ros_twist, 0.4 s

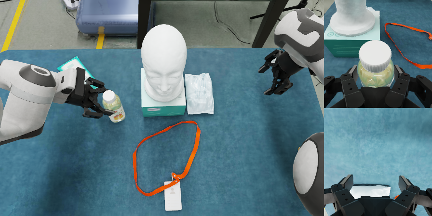R 628 -358 143, -3 30 -95, -100 -7 1, 83. L 538 183 124, 7 -74 -66, -100 -9 0, 62. Camera 198 -9 861, 40 1 -91, 3 -100 0

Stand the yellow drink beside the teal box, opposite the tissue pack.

right_twist: {linear: {x: -0.001, y: -0.001, z: -0.001}, angular: {x: 0.00, y: 0.00, z: 0.00}}
right_gripper: {position: 0.083}
left_twist: {linear: {x: 0.000, y: 0.000, z: 0.028}, angular: {x: 0.00, y: 0.00, z: 0.00}}
left_gripper: {position: 0.023}
